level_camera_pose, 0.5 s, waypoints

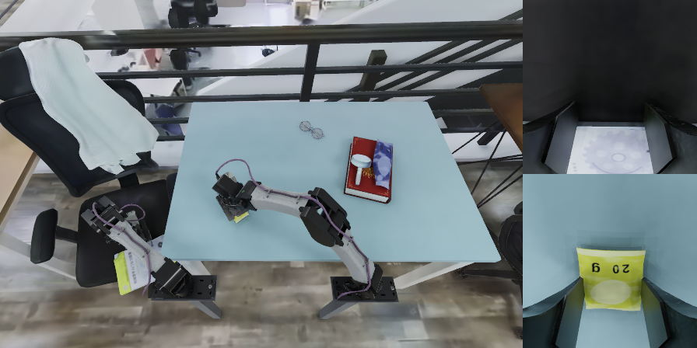R -102 952 457, -27 87 40, 83 0 56, 56. L -589 1270 451, -15 91 38, 92 -1 40, 66. Camera 974, -1 84 55, 100 1 0
R474738364473587540583500556056 L353818363485591538592499540066

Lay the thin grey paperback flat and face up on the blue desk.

R474738364473587540583500556016 L352817361485591539592499538065
